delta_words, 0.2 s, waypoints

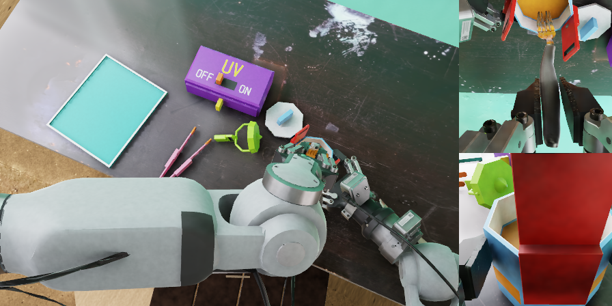R 159 824 240, -58 30 75, 79 0 61, 78. L 138 666 211, 32 78 55, -91 9 40, 15. Camera 863, 0 96 29, 100 0 0

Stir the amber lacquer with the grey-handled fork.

R right 0 close 18 L right 2 down 28 away 5 tipaway 0 close 15
